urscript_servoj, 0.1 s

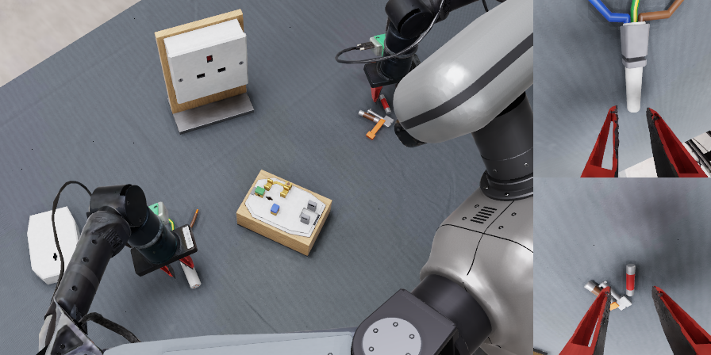R joints 21 132 -67 -19 -81 96, 398 -266 34, 0 0 -100, -46 -89 0, 42. L joints -23 132 -80 -2 77 -25, 386 281 47, -22 -20 -95, -39 -88 27, 29. Camera -28 461 1132, 36 -33 -87, -68 -73 0
servoj([0.3657, 2.3108, -1.1719, -0.3399, -1.4198, 1.6675]) # right
rq_move(147) # right
servoj([-0.4057, 2.3088, -1.3962, -0.0315, 1.3427, -0.4442]) # left
rq_move(180) # left

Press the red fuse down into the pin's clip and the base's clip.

servoj([-0.4014, 2.2966, -1.4066, -0.0380, 1.3405, -0.4410]) # left
rq_move(178) # left
